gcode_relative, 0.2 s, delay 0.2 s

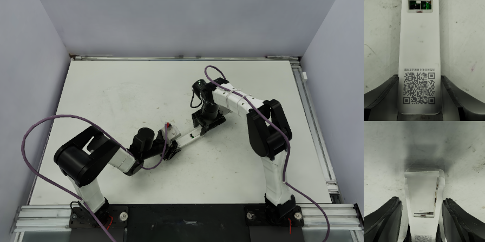R 337 -61 40, 1 1 -100, -85 -53 -2, 35. L 274 37 19, 48 -78 -41, -85 -53 1, 36. Camera -159 13 945, 51 0 -86, -1 -100 -1

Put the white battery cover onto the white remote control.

T1 G91 G1 X0.0 Y0.3 Z0.3 A0.0 B0.0 C0.0 S35.1
T2 G91 G1 X0.0 Y0.0 Z0.0 A0.0 B0.0 C0.0 S0.0
